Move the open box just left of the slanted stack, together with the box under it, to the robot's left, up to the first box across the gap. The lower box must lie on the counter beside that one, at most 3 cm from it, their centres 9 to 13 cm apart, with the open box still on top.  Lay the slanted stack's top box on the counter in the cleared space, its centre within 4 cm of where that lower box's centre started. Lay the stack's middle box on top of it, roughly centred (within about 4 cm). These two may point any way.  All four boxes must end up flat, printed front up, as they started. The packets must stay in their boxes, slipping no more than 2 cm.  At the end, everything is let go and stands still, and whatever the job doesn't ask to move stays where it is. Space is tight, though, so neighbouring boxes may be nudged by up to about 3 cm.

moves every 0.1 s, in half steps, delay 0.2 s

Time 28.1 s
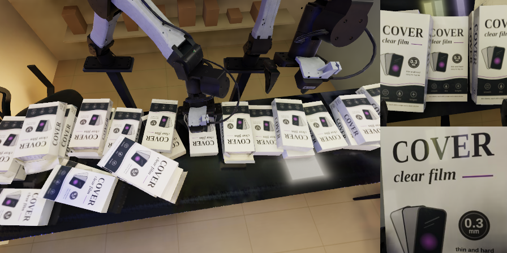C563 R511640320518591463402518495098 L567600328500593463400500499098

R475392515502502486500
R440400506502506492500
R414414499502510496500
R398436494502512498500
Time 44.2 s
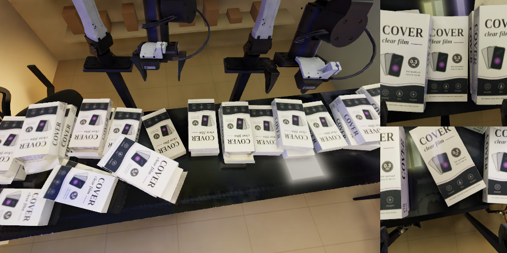C563 R480602339501589455400500499098 L567600328500593463400500499098

hold
hold
hold
hold
hold
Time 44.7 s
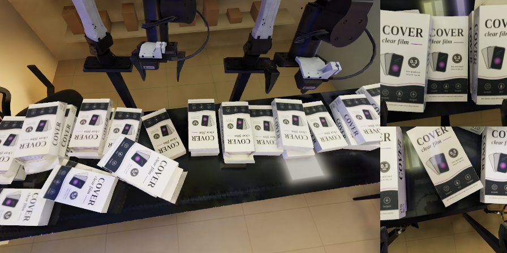C563 R479602339499589455400499500098 L567600328500593463400500499098

hold
hold
hold
hold
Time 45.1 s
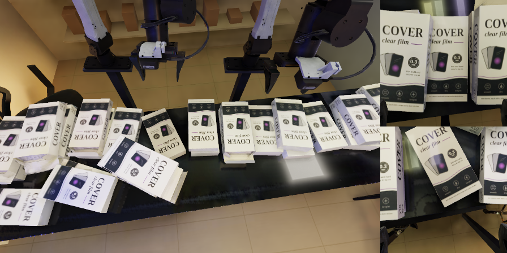C563 R479602339499589454400499500098 L567600328500593463400500499098

hold
hold
hold
hold
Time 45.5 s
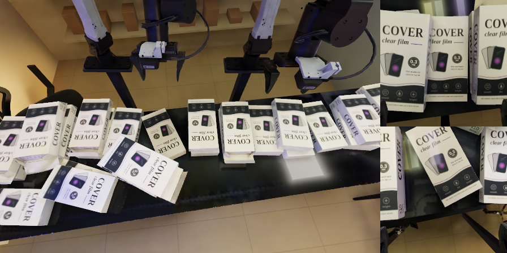C563 R479602339499589454400499500098 L567600328500593463400500499098

hold
hold
hold
hold
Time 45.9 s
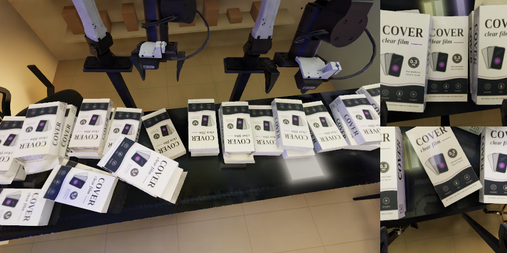C563 R479602339499589454400499500098 L567600328500593463400500499098

hold
hold
hold
hold
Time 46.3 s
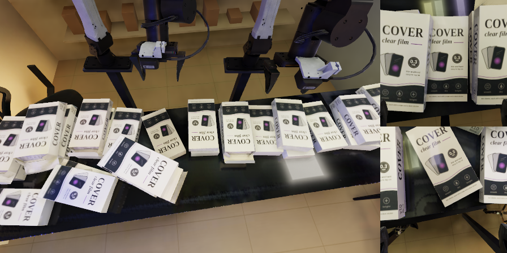C563 R479602339499589454400499500098 L567600328500593463400500499098

done
